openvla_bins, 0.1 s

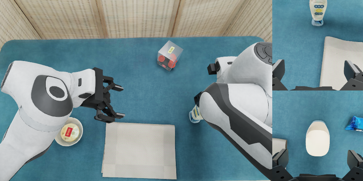R 270 46 695, -1 37 93, 100 -7 4, 85. L -50 39 642, 70 22 68, 8 92 -38, 85. Camera 863, 1 -38 -93

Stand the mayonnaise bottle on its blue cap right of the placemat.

done
